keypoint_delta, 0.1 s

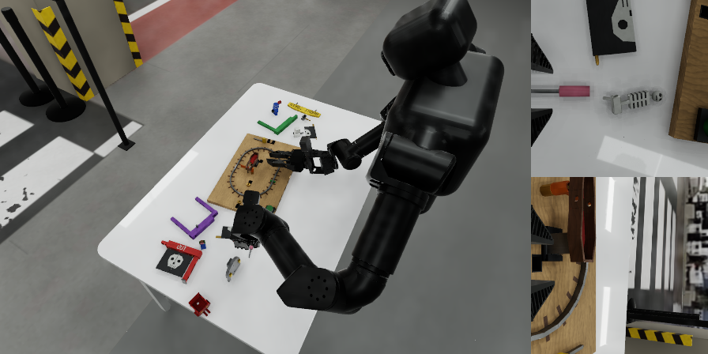R 19 1026 941, -91 25 34, 35 0 94, 30. L -51 1017 529, 4 97 25, 98 1 -19, 28. Camera 1082, 0 78 63, 100 0 0

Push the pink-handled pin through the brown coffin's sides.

R500500500498500496502500505 L499506500498500502507501499
